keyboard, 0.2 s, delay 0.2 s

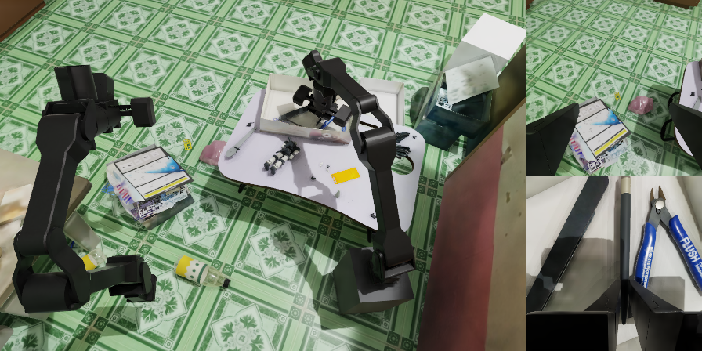R 185 839 696, 13 97 19, 82 0 -58, 6. L -336 584 512, -3 64 77, 100 -1 4, 86. Camera 873, -1 87 49, 100 1 0

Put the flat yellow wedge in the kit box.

R> r4 z14
